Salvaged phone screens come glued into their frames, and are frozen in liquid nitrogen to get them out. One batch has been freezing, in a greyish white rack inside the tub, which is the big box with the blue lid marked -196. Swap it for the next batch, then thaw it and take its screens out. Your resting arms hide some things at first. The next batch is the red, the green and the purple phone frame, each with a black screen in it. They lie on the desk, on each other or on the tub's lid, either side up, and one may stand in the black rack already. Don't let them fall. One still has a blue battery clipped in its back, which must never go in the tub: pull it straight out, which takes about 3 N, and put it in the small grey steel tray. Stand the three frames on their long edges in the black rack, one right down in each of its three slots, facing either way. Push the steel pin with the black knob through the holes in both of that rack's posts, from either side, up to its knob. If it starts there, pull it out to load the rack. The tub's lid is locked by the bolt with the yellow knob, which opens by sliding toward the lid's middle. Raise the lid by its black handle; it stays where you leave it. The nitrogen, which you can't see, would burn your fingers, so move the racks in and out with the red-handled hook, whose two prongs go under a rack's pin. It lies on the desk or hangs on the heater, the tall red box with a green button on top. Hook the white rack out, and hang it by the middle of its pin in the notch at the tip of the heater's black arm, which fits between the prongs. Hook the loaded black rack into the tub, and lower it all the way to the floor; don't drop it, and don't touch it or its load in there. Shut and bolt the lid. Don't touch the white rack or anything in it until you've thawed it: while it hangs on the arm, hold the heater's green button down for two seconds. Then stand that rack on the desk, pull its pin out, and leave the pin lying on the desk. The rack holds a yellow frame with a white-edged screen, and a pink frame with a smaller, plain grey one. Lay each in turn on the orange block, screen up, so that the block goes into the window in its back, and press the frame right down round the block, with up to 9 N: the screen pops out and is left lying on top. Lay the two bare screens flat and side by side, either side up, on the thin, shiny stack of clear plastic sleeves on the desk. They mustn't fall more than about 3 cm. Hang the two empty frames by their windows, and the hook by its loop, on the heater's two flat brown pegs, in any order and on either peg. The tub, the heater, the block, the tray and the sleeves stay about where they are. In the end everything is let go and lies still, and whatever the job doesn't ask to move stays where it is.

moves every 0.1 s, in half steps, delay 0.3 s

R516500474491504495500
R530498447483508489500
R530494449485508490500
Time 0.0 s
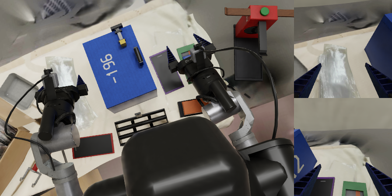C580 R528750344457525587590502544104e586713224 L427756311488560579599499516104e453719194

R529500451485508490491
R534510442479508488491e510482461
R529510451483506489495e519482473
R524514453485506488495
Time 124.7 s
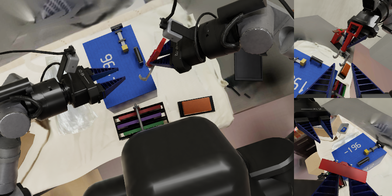C580 R502698310418557493510526596019e615660284 L483695301585528545553450431039e409698213

R538514548508526484490 L511522523482478513500
R526506533506516489490e506488496 L513512511491488507500
R524506532506516489490e503494499 L512514509493486508500
R539514551506526483490 L508524520484476513500
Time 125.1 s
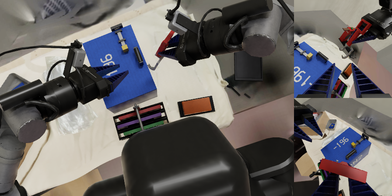C580 R509701319425565508527520594019e617655282 L485699305575540553566448446039e407695215

R527508531504516489490 L514512509490488509500
R526508533506516489490 L513512511490488509500
R540514549506526483490 L508528518482476513500
R527506531504516489490 L513514511491488507500
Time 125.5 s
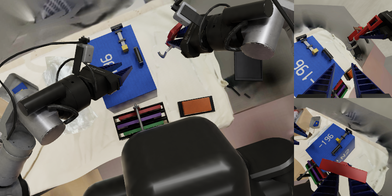C580 R515703327433571521542513590019e617652282 L487703308564550558576448461039e408694221

R526506533506516489490 L511516510491488507500
R541512551508526484490 L508528518482476513500
R526508533504516489490 L511516510490486509500
R505500510 L510516512490486509500
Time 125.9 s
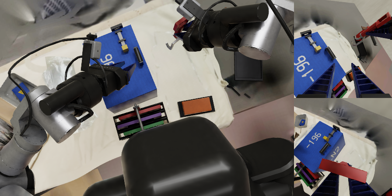C580 R521705334443576532555506583019e617650283 L488707311553559560583450476039e411694229

L506528517482476513500
L515532518480476514496
L511532521480474514500
L510530519482476513500
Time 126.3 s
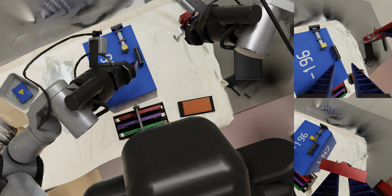C580 R526706339451578538562501578019e615650284 L489712314539569560589454494039e417694238

L507526515485480512500
L504522512488484510500e520468539
L504512508493492506500e498464527
L502510505496494505500
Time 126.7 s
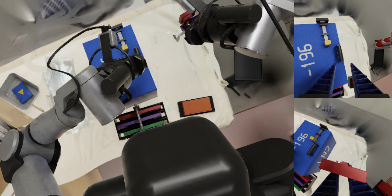C580 R526706340451578538562501578019e615650284 L491718317522580555591463517036e427692250

L505512504493492506500
L504512506493492506500e510474525
L501510509494492504500e502466524
L500512504492492505500
